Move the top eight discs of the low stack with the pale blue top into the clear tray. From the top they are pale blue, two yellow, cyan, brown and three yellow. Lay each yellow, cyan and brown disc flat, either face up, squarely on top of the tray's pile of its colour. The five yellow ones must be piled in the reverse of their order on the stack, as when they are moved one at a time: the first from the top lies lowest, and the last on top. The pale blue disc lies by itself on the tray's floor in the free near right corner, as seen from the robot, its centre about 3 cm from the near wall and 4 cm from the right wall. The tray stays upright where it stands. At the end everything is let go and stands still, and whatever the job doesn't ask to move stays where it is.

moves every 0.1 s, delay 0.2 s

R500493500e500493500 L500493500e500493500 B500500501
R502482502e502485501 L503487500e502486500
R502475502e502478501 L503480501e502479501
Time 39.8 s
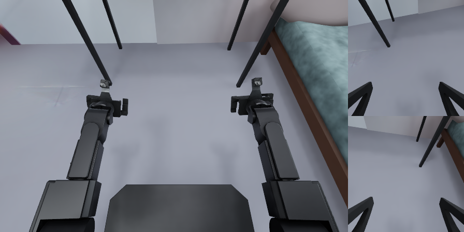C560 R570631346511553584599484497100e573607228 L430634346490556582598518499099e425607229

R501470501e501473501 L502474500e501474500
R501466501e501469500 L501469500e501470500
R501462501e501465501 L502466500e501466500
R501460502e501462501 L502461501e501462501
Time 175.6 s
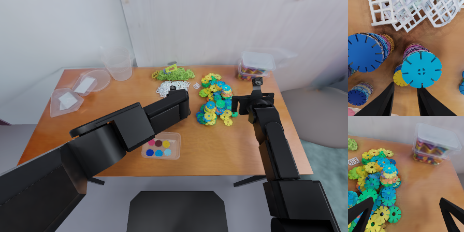C560 R576630344510552585599483499100e583607226 L504656331499600510598499518045e452584282

L497497504
L497496504
L497498503
L499500503
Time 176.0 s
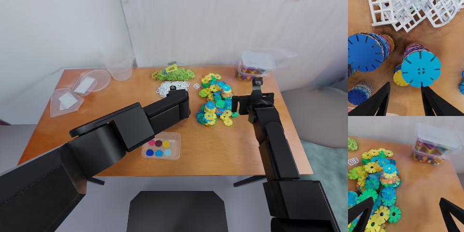C560 R576630344510552585599483499100e583607226 L503656331499599510599500517046e452584282

L500503502
L500504501
L500505500
L500506499
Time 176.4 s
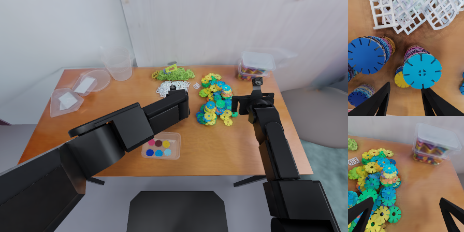C560 R576630344510552585599483499100e583607226 L503656332498599512599500516046e452584282

L500505499
L501504499
L501503499
L502502498
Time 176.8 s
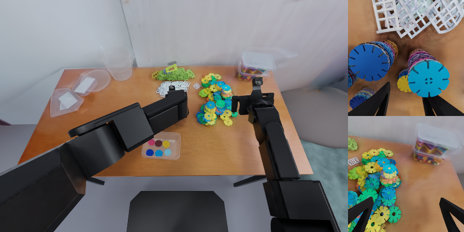C560 R576630344510552585599483499100e583607226 L502657332497599513599501516046e452584282

L503501498
L503501498
L503501498
L503501498
L503500498
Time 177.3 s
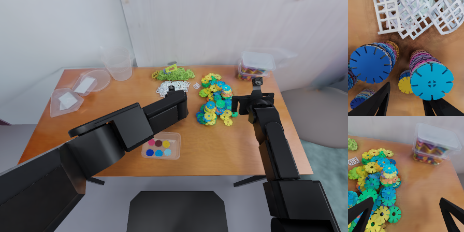C560 R576630344510552585599483499100e583607226 L501657332497599513599501516046e452584282

L502500499
hold
hold
L501501499
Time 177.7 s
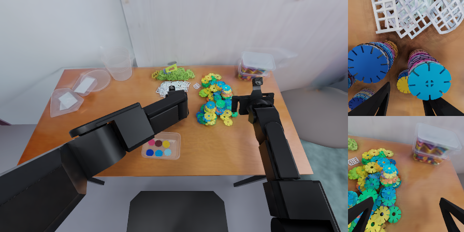C560 R576630344510552585599483499100e583607226 L502658332497599512599501517046e452585282

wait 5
L500499500500500500495
L500499500499500500495
L500499500500500500495
L500499501500500500495
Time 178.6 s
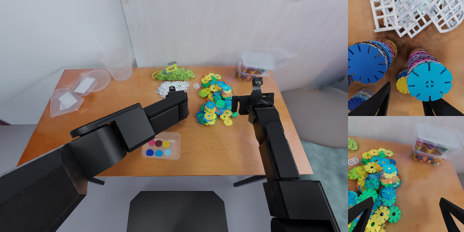C560 R576630344510552585599483499100e583607226 L502658332497599512599501517041e453585281

L500498501500500500495
L500498501500500500495
L500498501500500500495
L500499501500500500495
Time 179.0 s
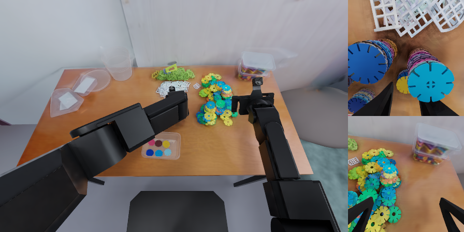C560 R576630344510552585599483499100e583607226 L502658332497599512599501517035e453585281

L500499501500500500495
L500499500500500500495
L500499500500500500495
hold
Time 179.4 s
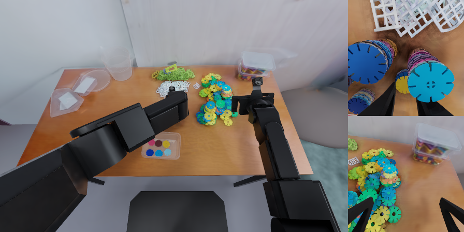C560 R576630344510552585599483499100e583607226 L502658332497599512599501517028e453585281

hold
L500496500
L500493500500500500509
L500495500
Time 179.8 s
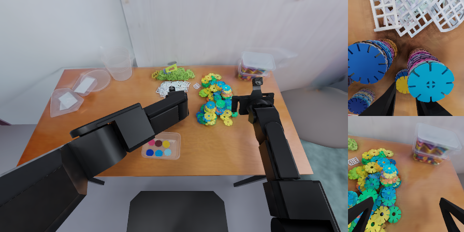C560 R576630344510552585599483499100e583607226 L502658332497599511599501517028e453585281

L500496502
L499497503
L498497503
L498497502
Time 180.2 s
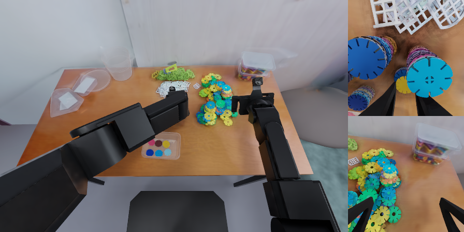C560 R576630344510552585599483499100e583607226 L502658331498599510598501517028e453585281

L500496502
L500497502
L499498502
hold
hold
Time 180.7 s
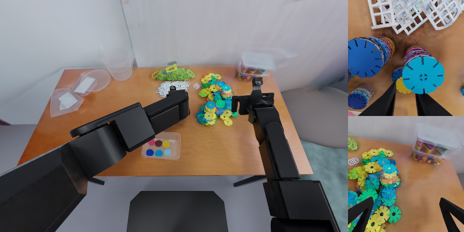C560 R576630344510552585599483499100e583607226 L503657332498599511599500517028e452584282

hold
L499495499
L499491498
L499481496501502500500
L498474494501503500500
L494472483502507500500
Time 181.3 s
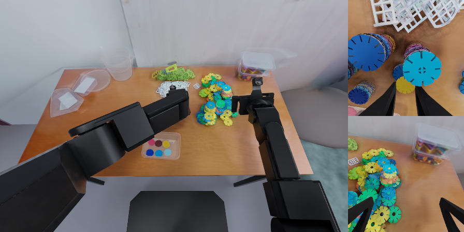C560 R576630344510552585599483499100e583607226 L503653330498600510598500517028e450584282

L490473472502511500500
L488485463500512499500
L489493463501511499500
L494497468500508499500
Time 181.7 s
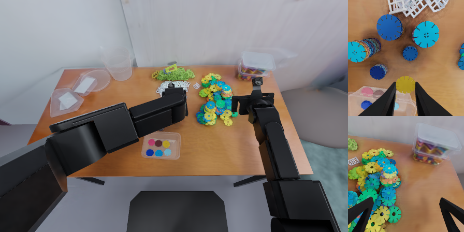C560 R576630344510552585599483499100e583607226 L498644322499599511600501507028e440582282

L494503464498507499500
L493503467499506500500
L491503469499505500500
L495503479499503500500
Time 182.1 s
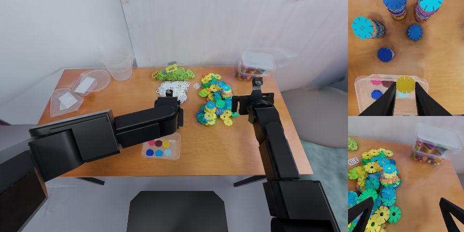C560 R576630344510552585599483499100e583607226 L495642312500599513600500498028e432582279

L497505483
L497507485
L495510482
L494509484
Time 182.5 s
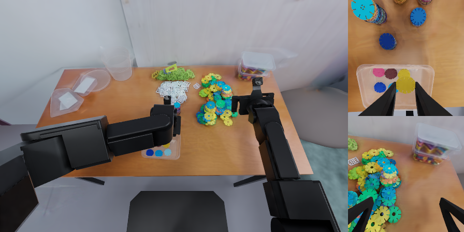C560 R576630344510552585599483499100e583607226 L494643306501599513600500495028e429583277

L496506488
L498507492
L499510494
L498512494
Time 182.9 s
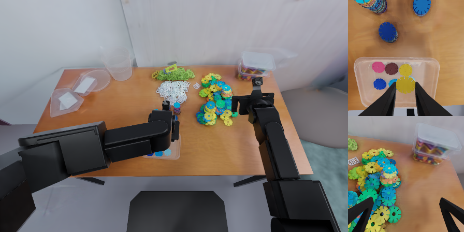C560 R576630344510552585599483499100e583607226 L493644303501599513600500495028e428584274

L498512495
L498510496
L498506497
L499504499
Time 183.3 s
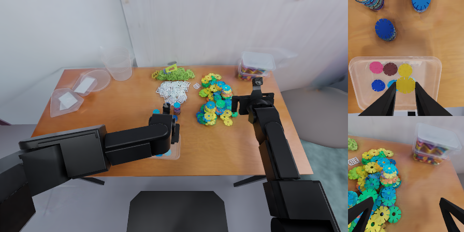C560 R576630344510552585599483499100e583607226 L493647302500599513600500494028e428585273

L499503498
L499503499
L500503498
L499503498
L499502498
hold
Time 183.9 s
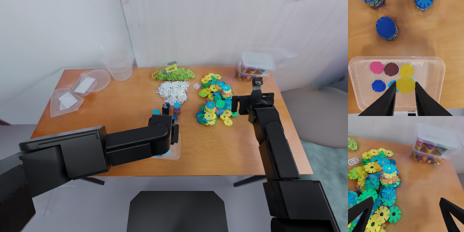C560 R576630344510552585599483499100e583607226 L492648301500599512600501495028e428586273

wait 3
L502508500
L503514499
L504516496
L506511496
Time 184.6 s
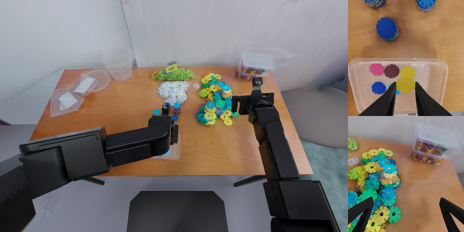C560 R576630344510552585599483499100e583607226 L492651302499599513600501495028e428587272

L506508499
L504507499
L503506498
L504506498
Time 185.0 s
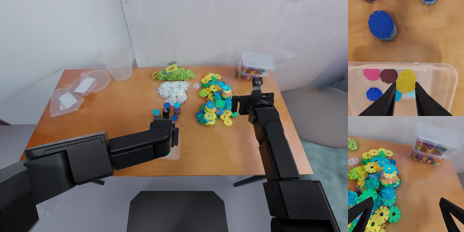C560 R576630344510552585599483499100e583607226 L492655302499599513600502495028e430589270

L504506499
L504507498
L504505497
L504502498
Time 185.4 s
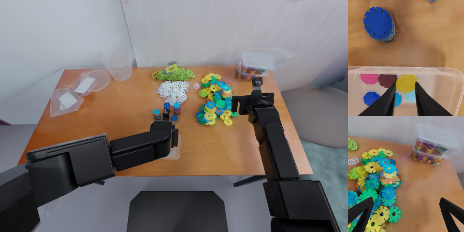C560 R576630344510552585599483499100e583607226 L492658302499599513600501495028e430590269

L505499499
L505499499
L505499499
L505499499
L503499499
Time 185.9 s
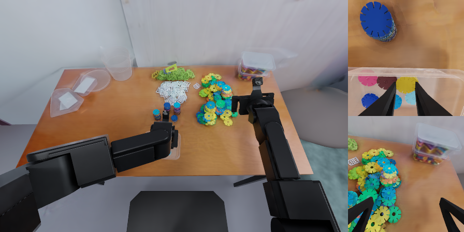C560 R576630344510552585599483499100e583607226 L492658301499599512600502495028e430591268

hold
hold
hold
L500499500500500500514
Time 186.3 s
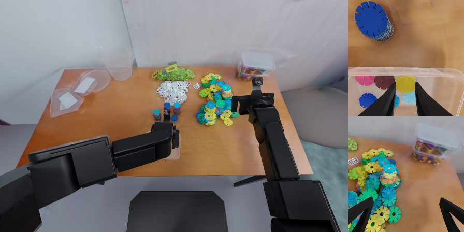C560 R576630344510552585599483499100e583607226 L493658301500599512600501495028e431591268

L500499500500500500511
L500499500500500500506
hold
hold
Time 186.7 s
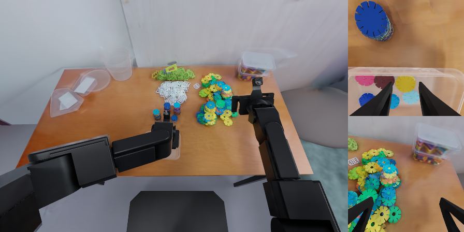C560 R576630344510552585599483499100e583607226 L493658301500599512600501495039e431591268

hold
L500494500
L501489500
L500477502
L501466503
L497453507503503499500
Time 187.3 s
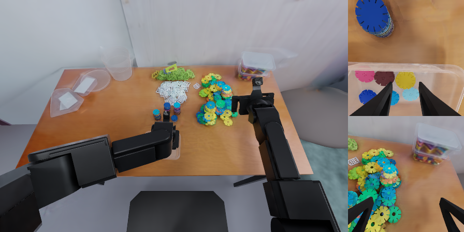C560 R576630344510552585599483499100e583607226 L494656299500600509600500497039e430589270

L489448506503503500500
L477458506503502500500
L472469504503503500500
L474484501
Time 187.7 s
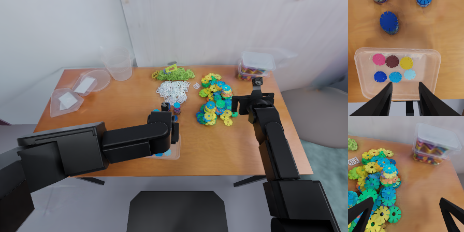C560 R576630344510552585599483499100e583607226 L491639301501599511600499496039e425582275

L484492500
L492493502
L492493502
L490493503
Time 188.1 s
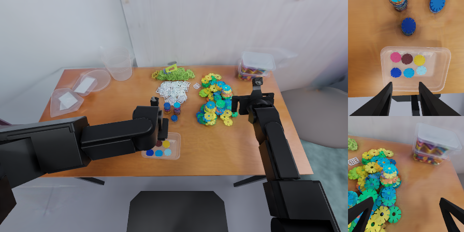C560 R576630344510552585599483499100e583607226 L484636300501599511600500496039e418578275

L488494504
L492494503
L496495503e496491505
L497495503e497492505
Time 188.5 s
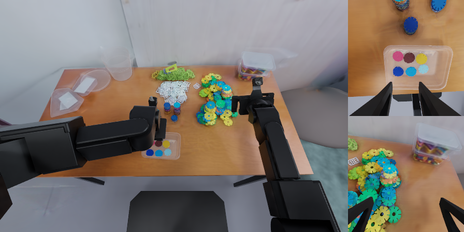C560 R576630344510552585599483499100e583607226 L482635300500599511600500495039e417577275

L496495505
L495497502
L495498501
L496498501
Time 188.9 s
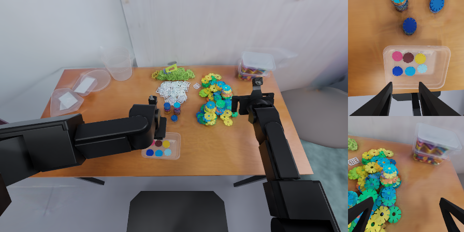C560 R576630344510552585599483499100e583607226 L482634300501599511600499495039e416576276

L499498502
L500498502
hold
hold
